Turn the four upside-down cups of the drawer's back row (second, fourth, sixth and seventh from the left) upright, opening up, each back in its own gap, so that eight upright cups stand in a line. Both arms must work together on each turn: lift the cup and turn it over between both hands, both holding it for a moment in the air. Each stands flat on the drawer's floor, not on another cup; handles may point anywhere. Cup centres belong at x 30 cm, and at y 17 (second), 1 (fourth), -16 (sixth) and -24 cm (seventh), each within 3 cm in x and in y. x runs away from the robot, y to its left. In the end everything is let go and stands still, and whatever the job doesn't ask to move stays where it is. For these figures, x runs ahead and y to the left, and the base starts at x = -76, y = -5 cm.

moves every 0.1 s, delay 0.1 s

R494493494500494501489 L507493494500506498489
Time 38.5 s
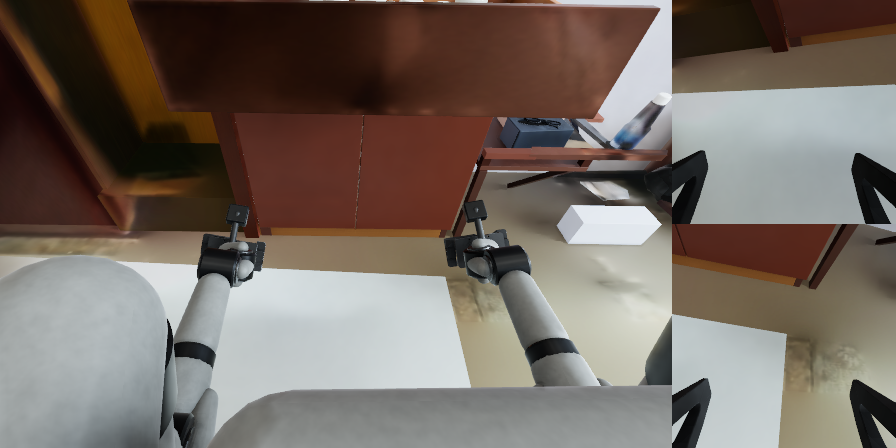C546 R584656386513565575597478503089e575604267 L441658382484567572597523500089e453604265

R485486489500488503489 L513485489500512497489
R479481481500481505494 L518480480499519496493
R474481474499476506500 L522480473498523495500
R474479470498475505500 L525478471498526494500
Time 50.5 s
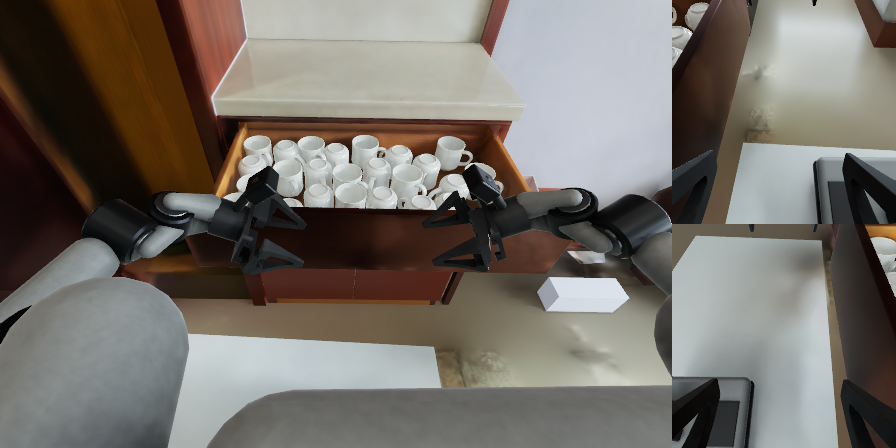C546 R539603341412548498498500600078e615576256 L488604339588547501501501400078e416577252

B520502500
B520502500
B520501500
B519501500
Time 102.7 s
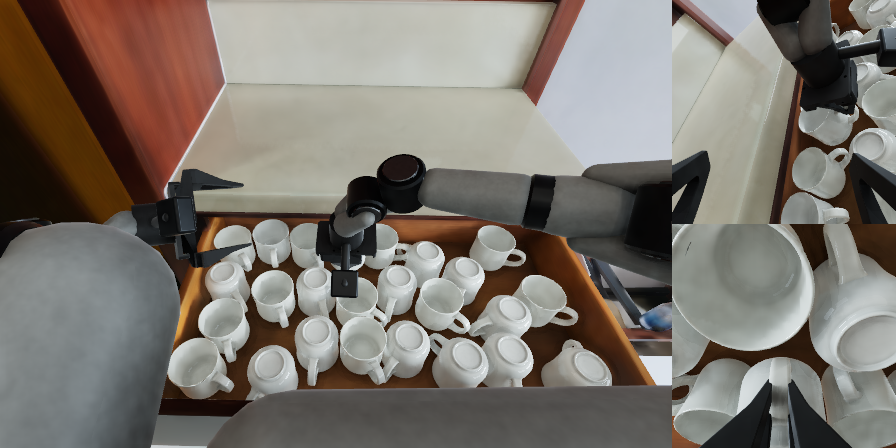C546 R507630356502599516400502505009e583553309 L469588346587526542515568428086e409529261

R499508523506500501492
R498506520510500500492
R497505520513501500492
R498503511508501500492
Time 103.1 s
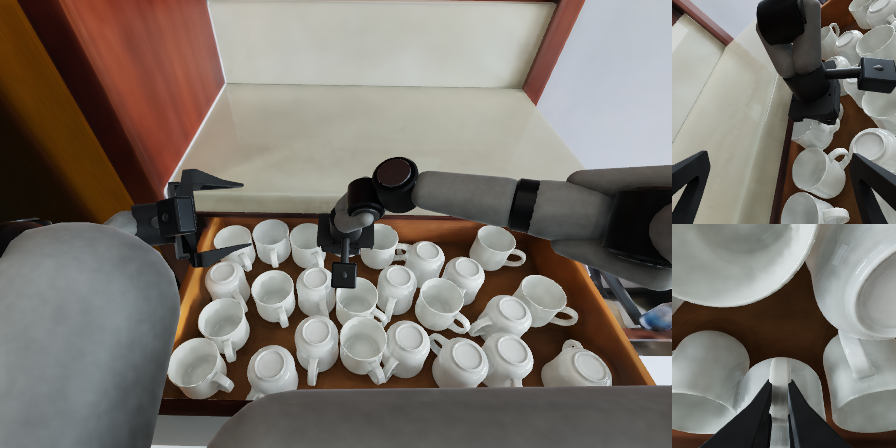C546 R507633367502596528400500506009e580555310 L469588346587526542515568428086e409529261

R497508500
R498511498499501500492
R499512498498501500492
R500511498
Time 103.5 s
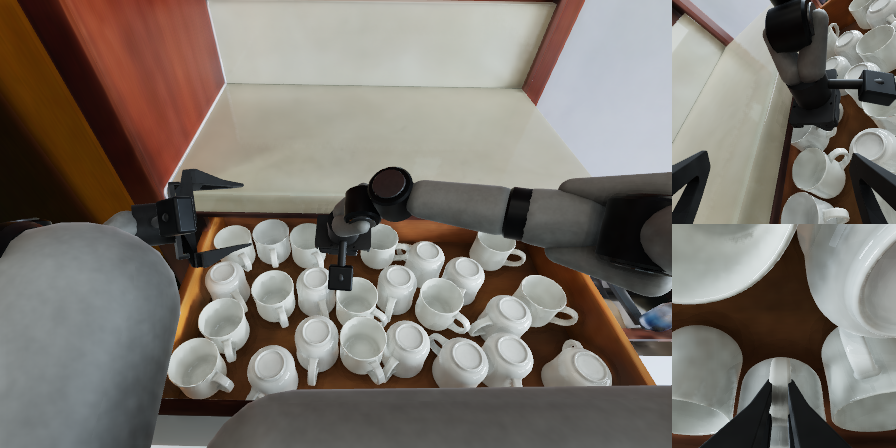C546 R506636368501595531400499507009e579557309 L469588346587526542515568428086e409529261

R499508498498500500492
R498507499
R498508499497500500492
R498507499496500500492
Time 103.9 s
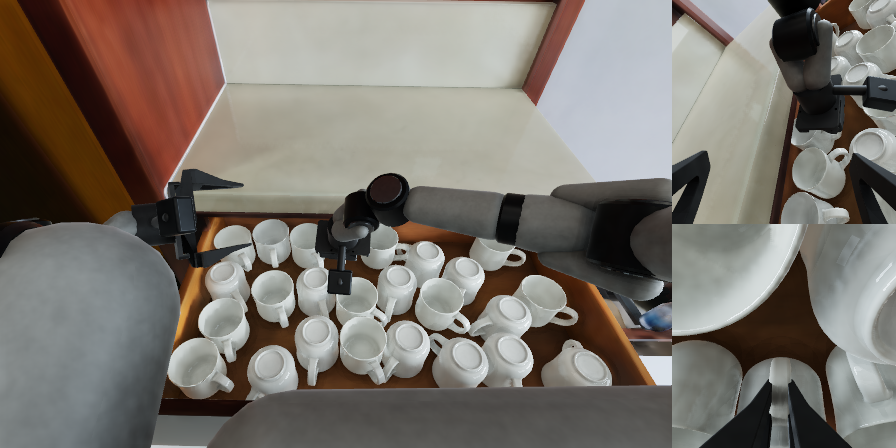C546 R506640368502596529400500508009e577559310 L469588346587526542515568428086e409529261

R499504500
hold
R499501498
hold
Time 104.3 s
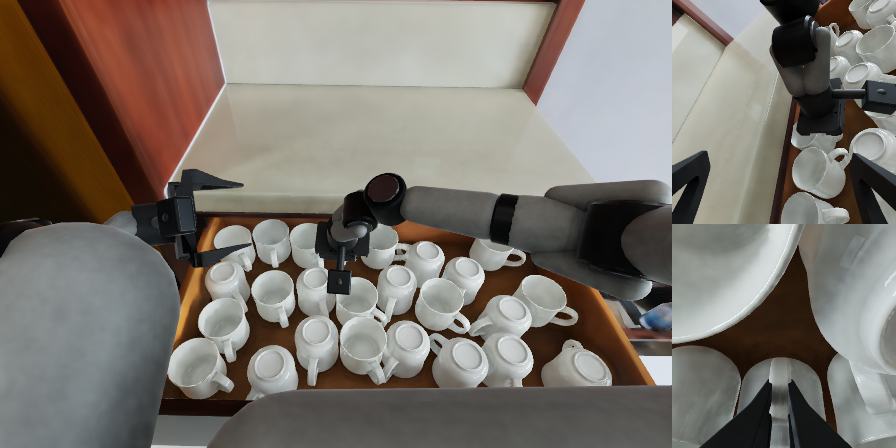C546 R506642368503596527400500508009e576560310 L469588346587526542515568428086e409529261

hold
hold
R499500499500500500516
R499500499500500500516
R500500500500500500514
